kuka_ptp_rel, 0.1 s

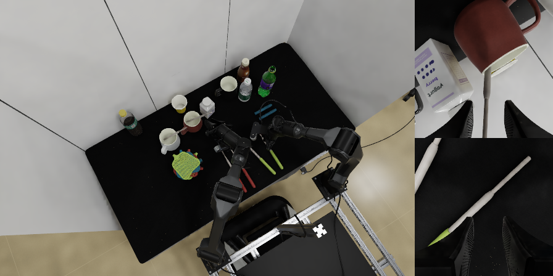R joints 29 105 -60 -8 47 -14, 303 -169 67, 9 -4 -99, 72 -68 10, 26. L joints -49 128 -89 87 56 96, 479 42 132, 88 23 -41, 2 86 51, 28. Camera 85 254 1362, 26 -13 -96, -49 -87 -1

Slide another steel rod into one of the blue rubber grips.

R: PTP_REL {A1 -2.40, A2 4.30, A3 -6.50, A4 0.25, A5 2.75, A6 -11.27}
R: GRIP(27.2)
L: GRIP(27.3)
